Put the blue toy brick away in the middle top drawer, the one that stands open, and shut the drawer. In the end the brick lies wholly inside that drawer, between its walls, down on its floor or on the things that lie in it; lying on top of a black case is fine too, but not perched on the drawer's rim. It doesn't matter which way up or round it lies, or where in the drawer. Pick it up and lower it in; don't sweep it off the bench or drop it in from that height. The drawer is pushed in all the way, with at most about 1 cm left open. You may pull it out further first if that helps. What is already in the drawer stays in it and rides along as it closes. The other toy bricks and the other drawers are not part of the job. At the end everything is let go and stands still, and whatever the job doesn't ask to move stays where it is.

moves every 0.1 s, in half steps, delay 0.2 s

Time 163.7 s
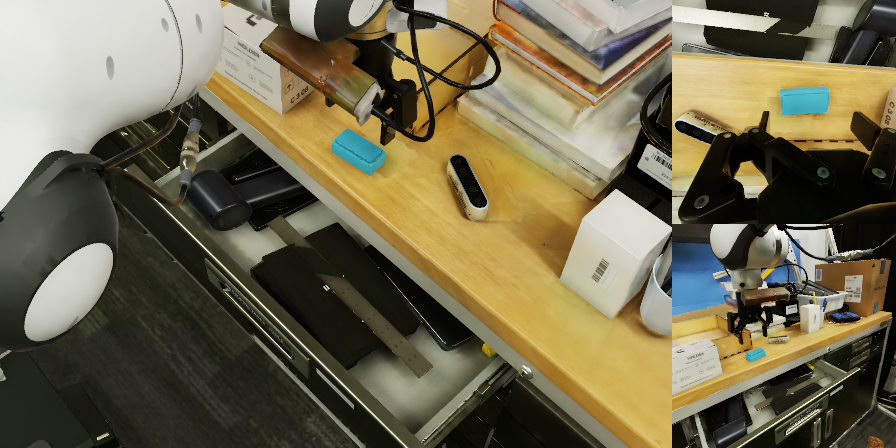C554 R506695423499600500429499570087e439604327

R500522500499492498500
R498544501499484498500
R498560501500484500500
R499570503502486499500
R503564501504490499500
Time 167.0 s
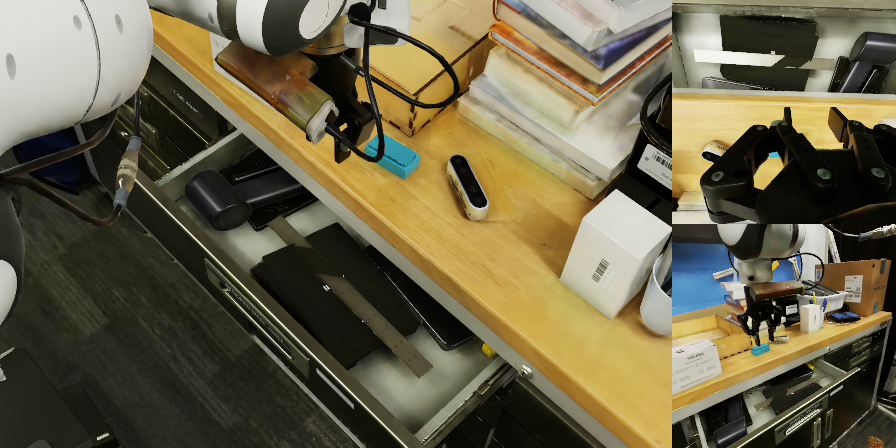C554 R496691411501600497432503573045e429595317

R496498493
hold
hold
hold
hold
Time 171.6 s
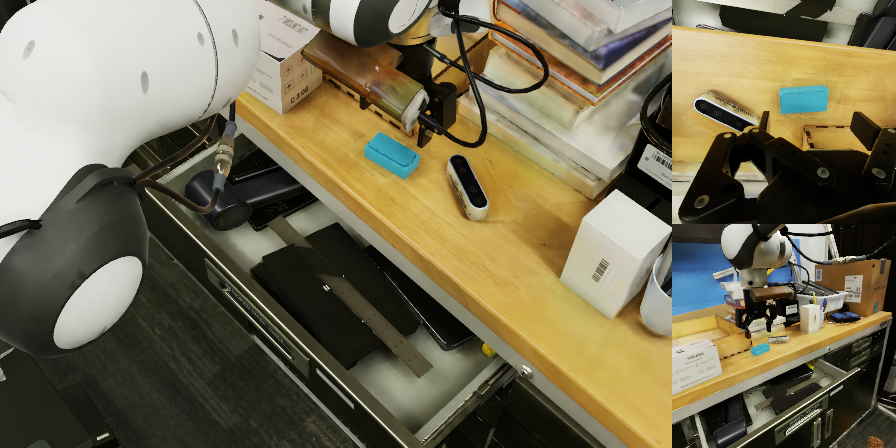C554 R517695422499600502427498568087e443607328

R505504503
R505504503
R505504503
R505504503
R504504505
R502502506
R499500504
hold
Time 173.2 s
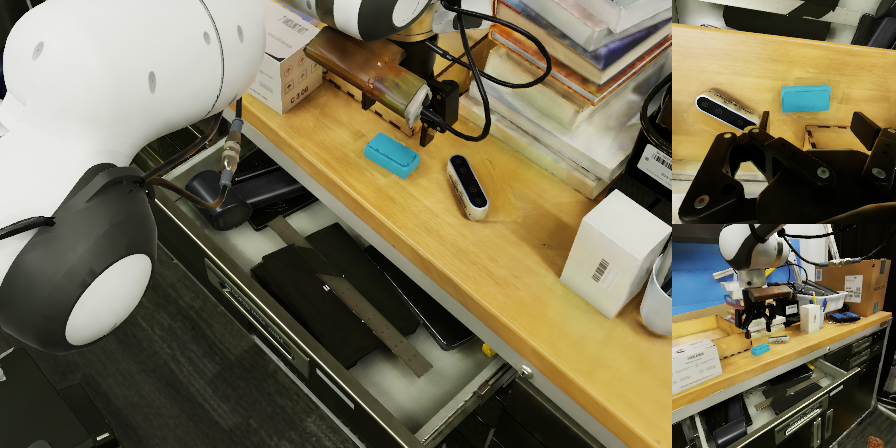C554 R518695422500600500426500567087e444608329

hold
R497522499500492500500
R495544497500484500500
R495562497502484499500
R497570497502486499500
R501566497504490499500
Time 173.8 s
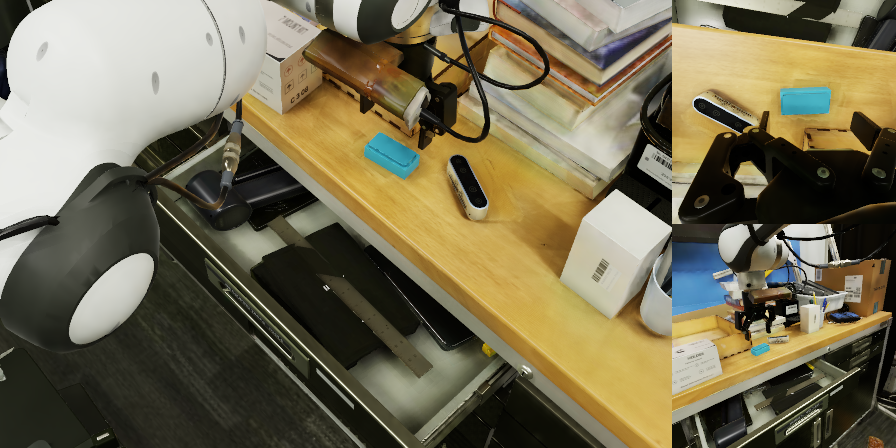C554 R517698422499600499425500566087e445609330

R501556497505492496500
R504538499505494496460
R503522497505494496460
R503510497505494496461
R505504496506496498471
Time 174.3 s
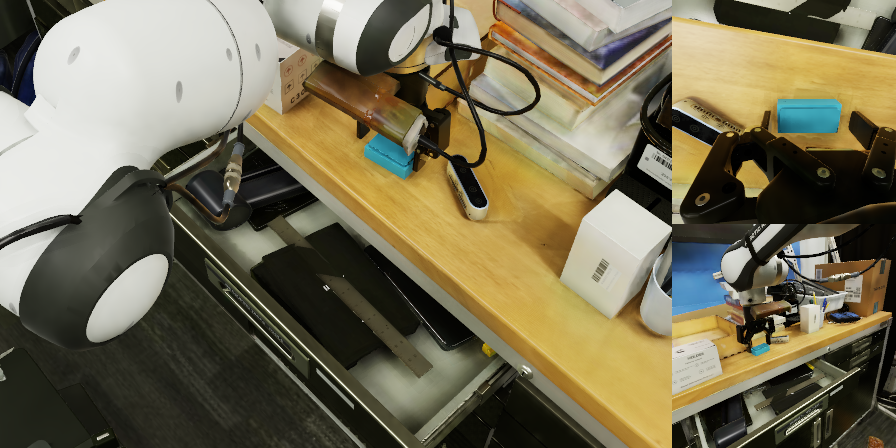C554 R516708422499600498423500564079e446611331

R503504497506496498481
R503504495506496498482
R500486494504498499482
R499466490504502499482
R484448478504506499490
R472436465504512499490
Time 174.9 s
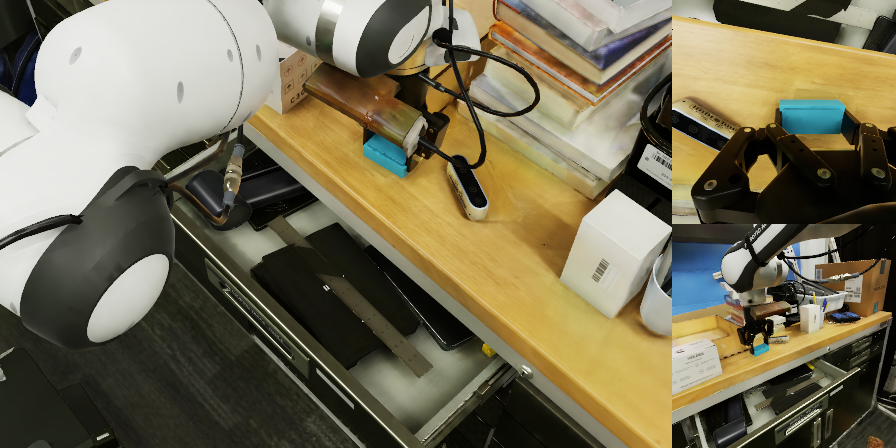C554 R516708422499600498423501564063e446611331

R448428443504516499490
R428426426503518501490
R422432420503518503490
R422440420503518503490
R441462435503514503490
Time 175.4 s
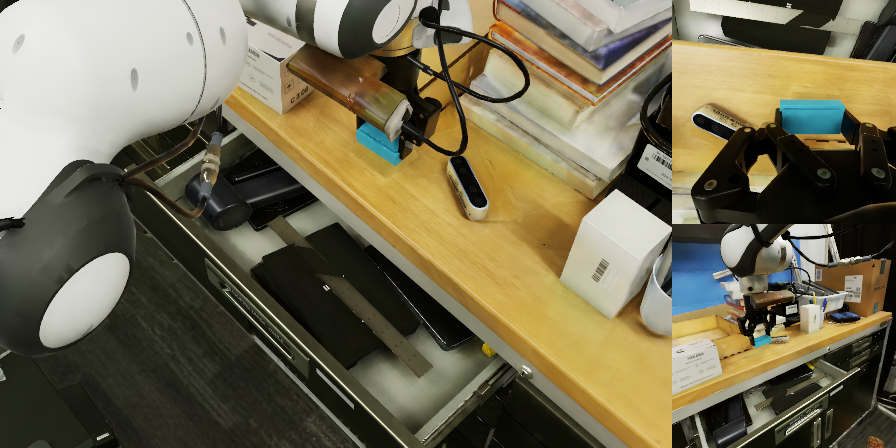C554 R513697418501600499428502569063e441605326

R459482452503508503490
R474498466504506505490
R482506476504504505490
R486506481504504505490
R486504483504502505490
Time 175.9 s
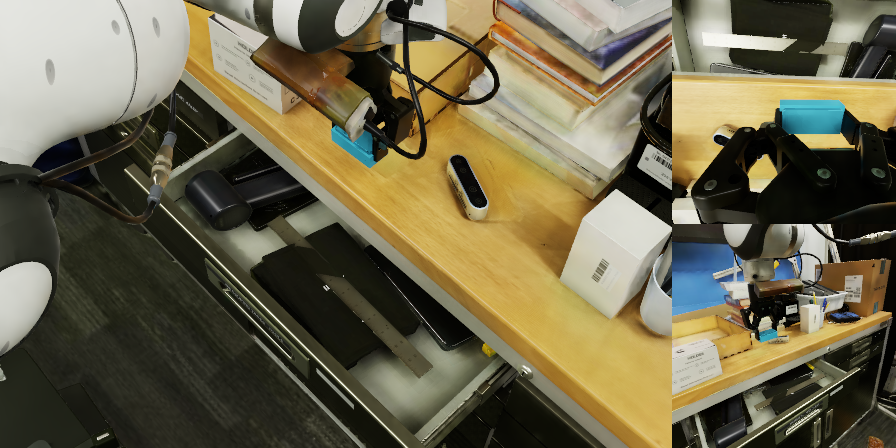C554 R506690411502600498431503573063e433598320

R489500485505502503490
R489500487505502503490
R489500487505502503490
R489500487505502503490
R489500487505502503490
R489500487505502503490
R490498489
R496498493
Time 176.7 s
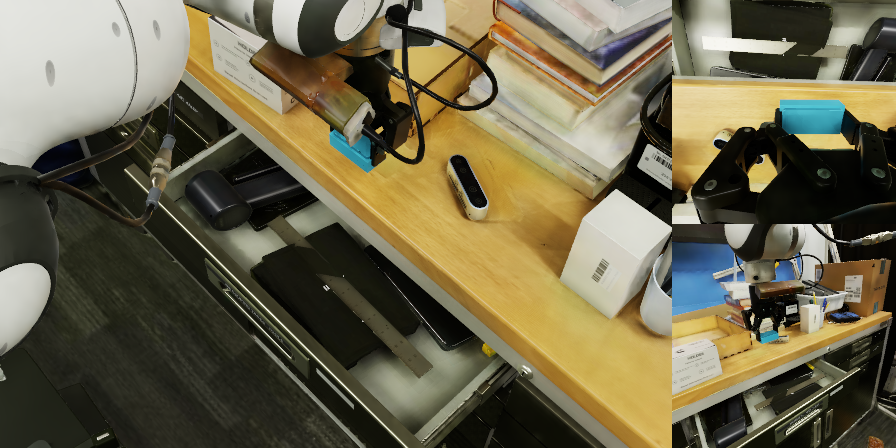C554 R505691410501600498432502573063e433597319

R499498496
hold
hold
R503502503
R504502505
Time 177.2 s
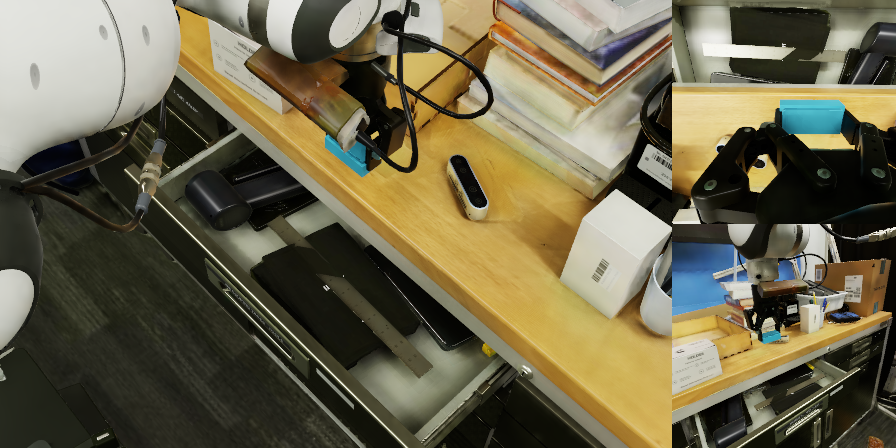C554 R504690409500600499433501574063e432596318

R503502503
hold
hold
hold
R484508482
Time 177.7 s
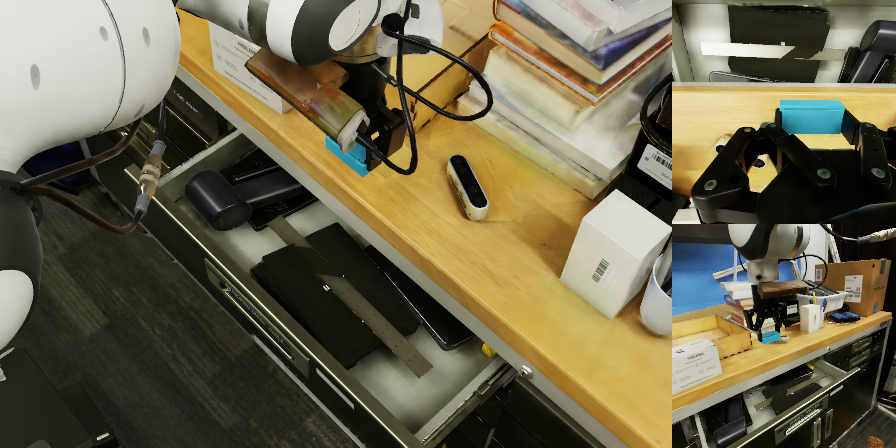C554 R504691409500600500433501574063e431596317

R464516461
R448528443
R441538433
R438542430
R444556436
R452566442
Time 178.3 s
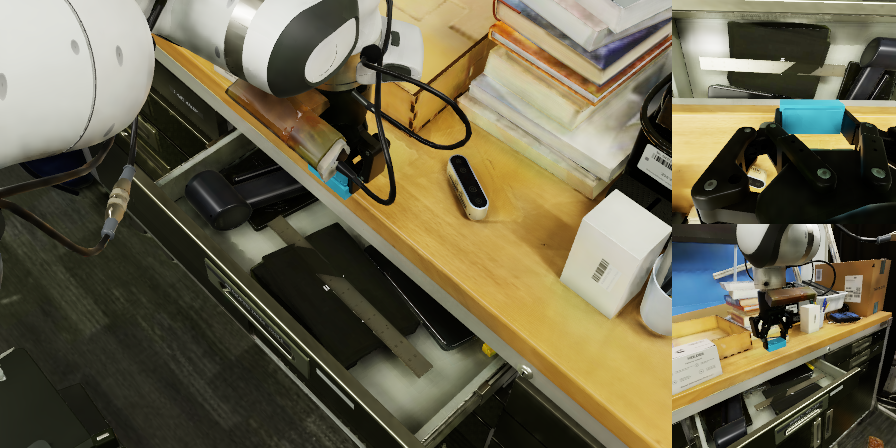C554 R498696403500600500433500574063e427593314

R458574448
R472552465
R482558476
R490564489
R494566494
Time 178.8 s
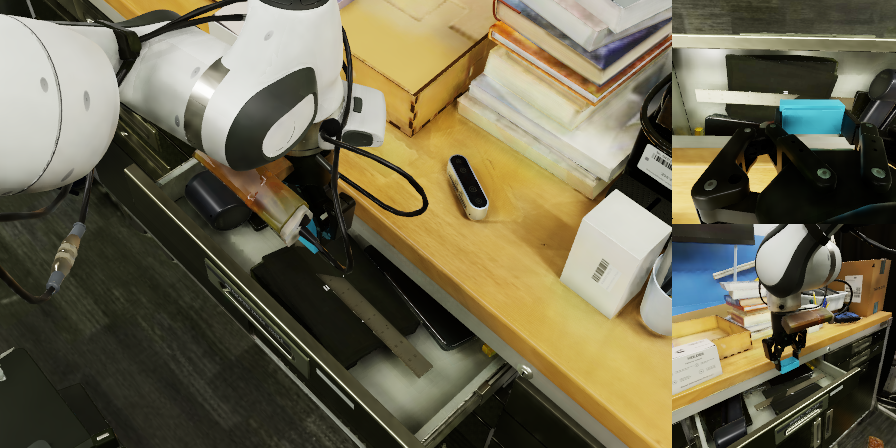C554 R489708393500600500432500574063e423591310

R499580498
R505590503
R508596506
R511594507
R511588509
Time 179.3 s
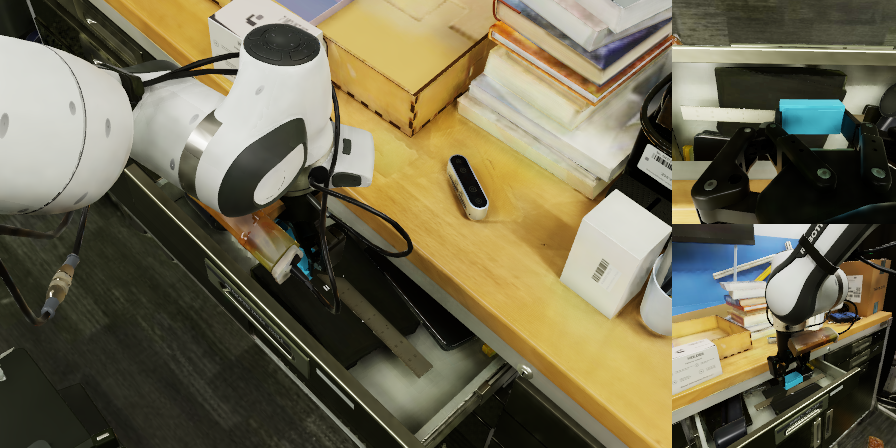C554 R487721391499600501432499574063e425592312

R512574511
R510562511
R510542511497500497524
R510526511497500497524
R510514511497500497524
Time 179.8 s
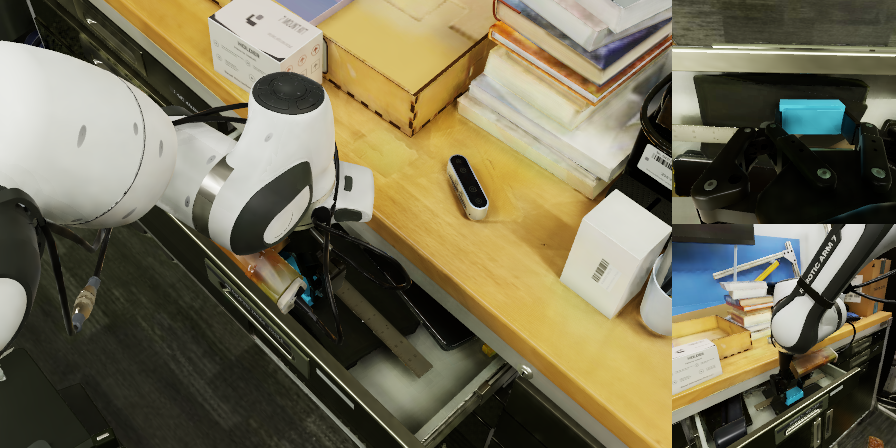C554 R487734391499600501432498573063e432596317

R510508511497502497516
R510506511497502497507
R510506511
R509480510
R509452510
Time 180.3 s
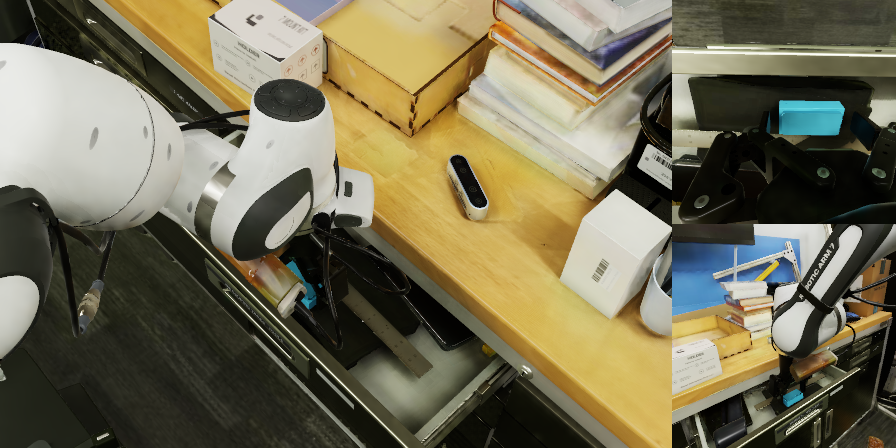C554 R487736391499600501432498574087e432596317

R492428494
R471412476
R448408456
R427410444
R436436451
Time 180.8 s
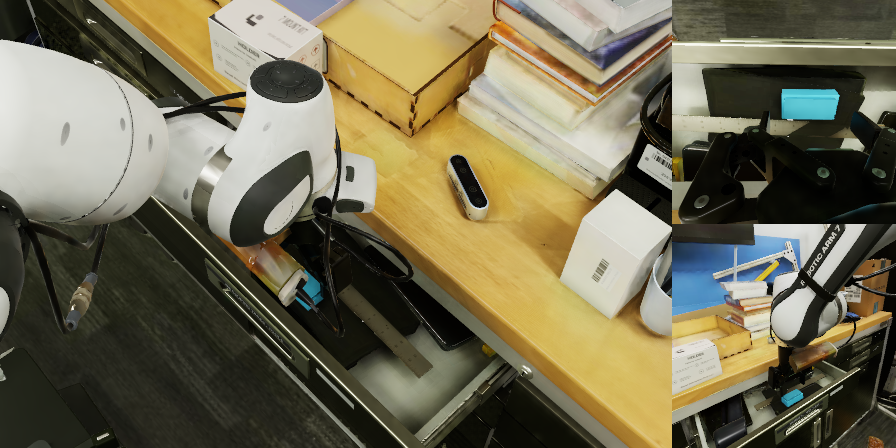C554 R488728391501600502433499574087e429594314

R451460465
R468480479
R477494488497496505500
R486498496
R492498501
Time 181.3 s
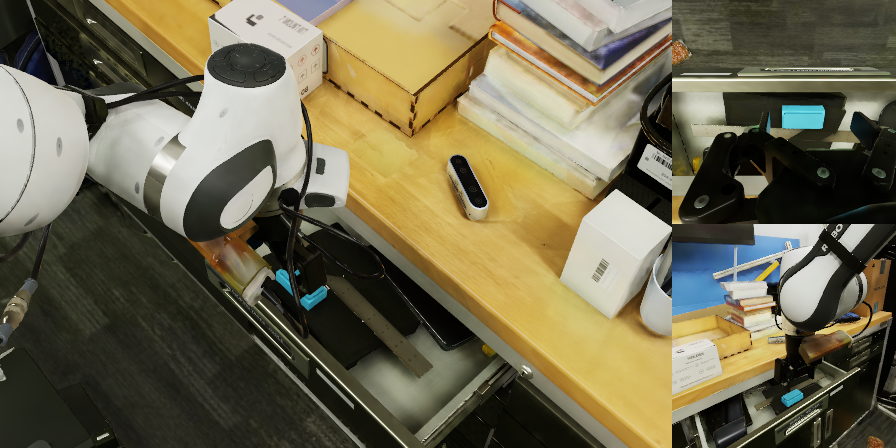C554 R481719384501600501433500575087e418589306

R497498503
R497496503
R497496505
R497496505
R497496505
R497496505
R497496505
R499496504
R501496504
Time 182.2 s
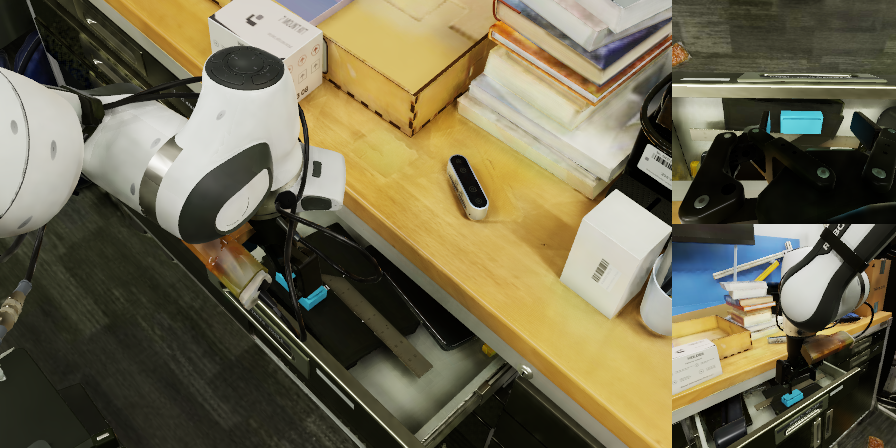C554 R479719383500600500433500574087e417589306

R501496504
R504496505
R504498505
R482504485
R462508466
R444522451
R437530440
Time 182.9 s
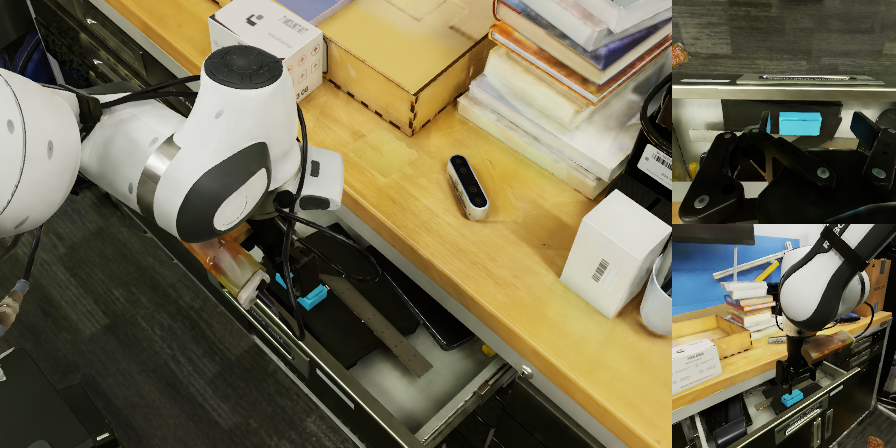C554 R478719383499600500432500574087e417589305

R452552455
R469572470504500494500
R487562485504500494500
R503566503504502494500
R518572517504502494500
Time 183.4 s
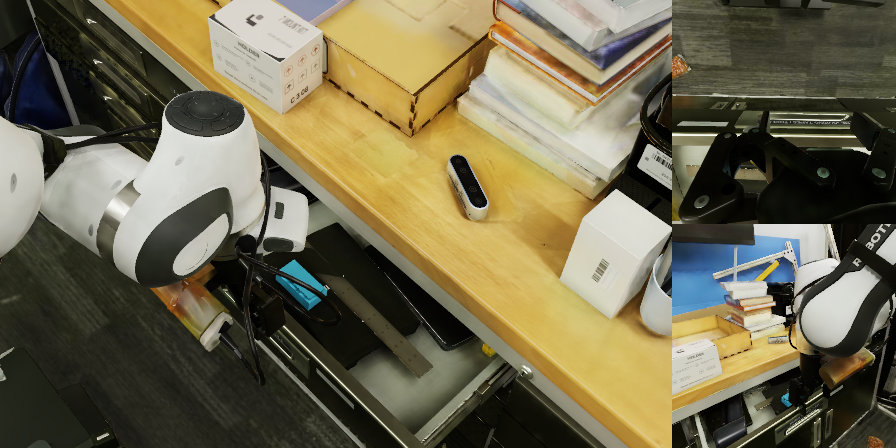C554 R468727374498600499432500573087e413588303

R536560533507502489500
R549550543512502486500
R566534555515502481500
R577520563519502479500
R586514573520504477500
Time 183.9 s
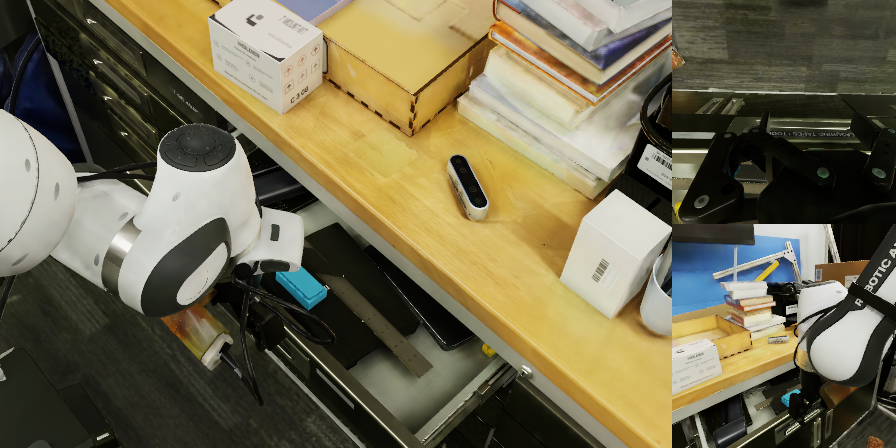C554 R470735376503600503431500573087e419590307

R595512581524502476500
R588514577521502481500
R589514581523502480500
R590516585523502480500
R577516576520504483500
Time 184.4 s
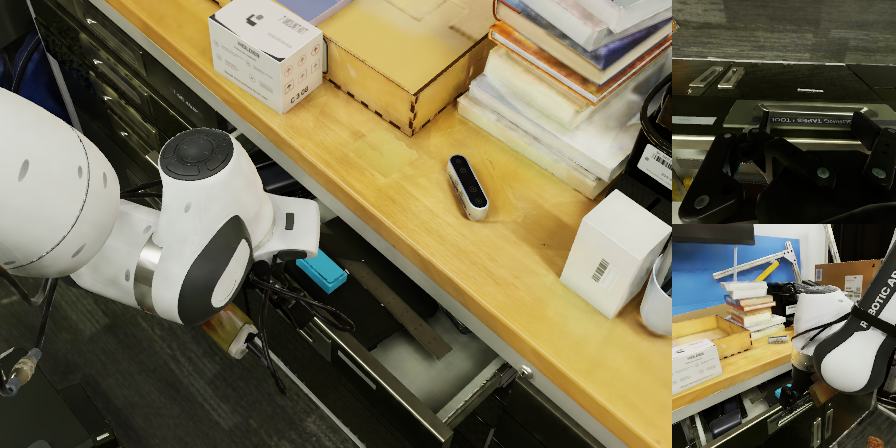C554 R481735385515598513431501573087e425592311

R578518578522502483500
R581518583523502480500
R564518568518502484500
R557520561511500490500
R549520554506500494500
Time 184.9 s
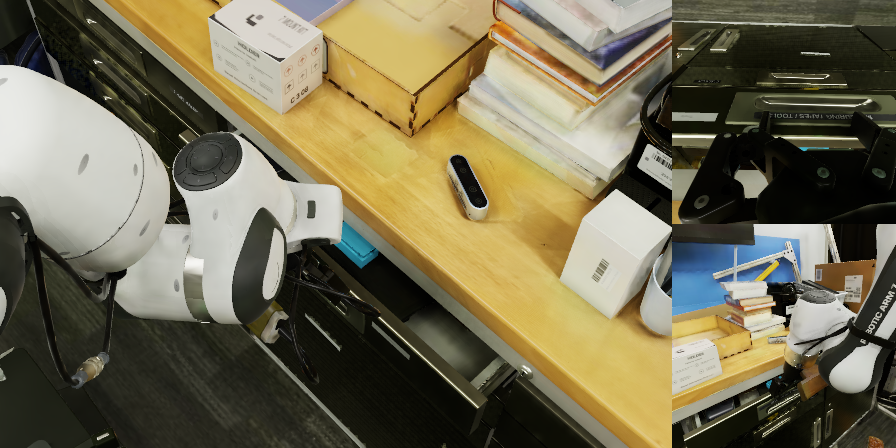C554 R493735395527593524432501574087e430596318

R543520549
R540520546
R537520543
R536520539
R533520538
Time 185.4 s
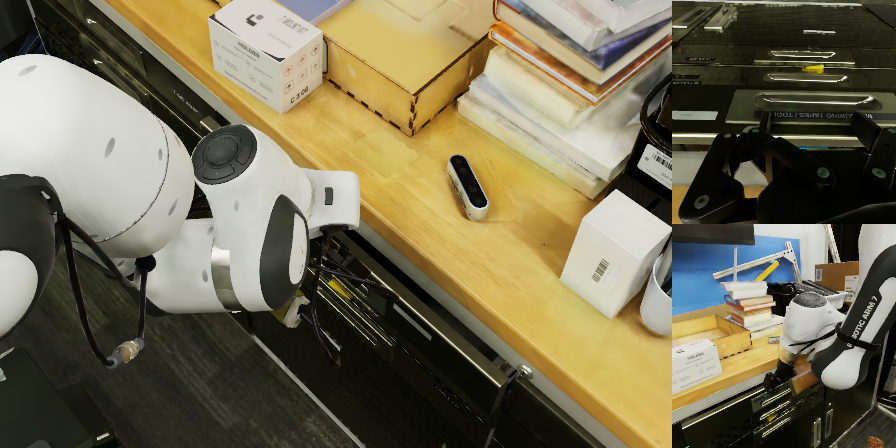C554 R499735401530592526433501574087e433599323

R531520536
R530520534
R530520534
R524520530
R519520526
